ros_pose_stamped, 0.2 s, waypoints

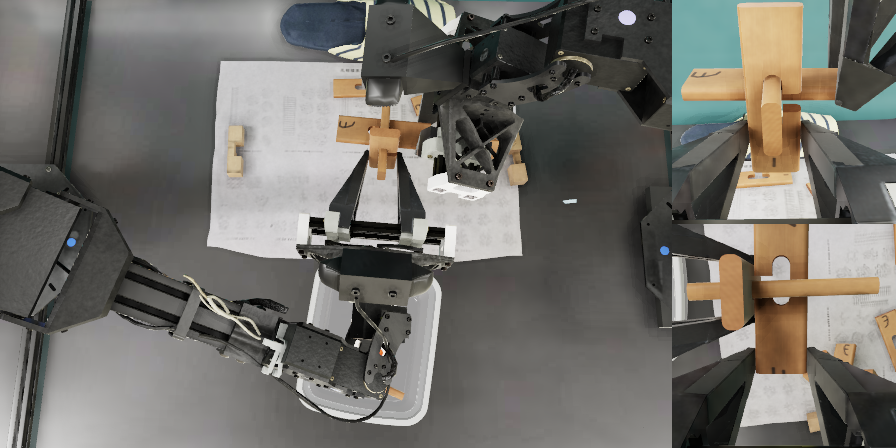R 74 -55 245, 3 36 -93, 100 -9 0, 27. L 49 -15 216, 100 -6 0, -6 -100 2, 27. Camera -141 14 790, 22 3 -98, 3 -100 -2
right_pose: {position: {x: 0.0744, y: -0.0547, z: 0.2447}, orientation: {x: -0.725, y: -0.664, z: -0.136, w: 0.124}}
right_gripper: {position: 0.0271}
left_pose: {position: {x: 0.0489, y: -0.0147, z: 0.2163}, orientation: {x: 0.706, y: -0.015, z: 0.707, w: 0.030}}
left_gripper: {position: 0.0269}

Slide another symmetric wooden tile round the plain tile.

right_pose: {position: {x: 0.0782, y: -0.0556, z: 0.2449}, orientation: {x: -0.726, y: -0.663, z: -0.137, w: 0.121}}
right_gripper: {position: 0.0000}
left_pose: {position: {x: 0.0379, y: -0.0155, z: 0.2153}, orientation: {x: 0.703, y: -0.026, z: 0.710, w: 0.037}}
left_gripper: {position: 0.0000}
